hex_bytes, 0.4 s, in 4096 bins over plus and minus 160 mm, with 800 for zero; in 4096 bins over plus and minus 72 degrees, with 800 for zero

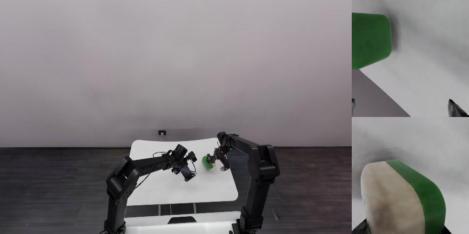R 236 855 433, -39 92 -7, -78 -37 -50, 57. L 90 827 400, 53 80 30, -74 60 -30, 88. Camera 953, 1 72 70, 100 -1 0

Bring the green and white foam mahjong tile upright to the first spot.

8EC75F7E974D81E99D79C87B7169537BA8498F1000
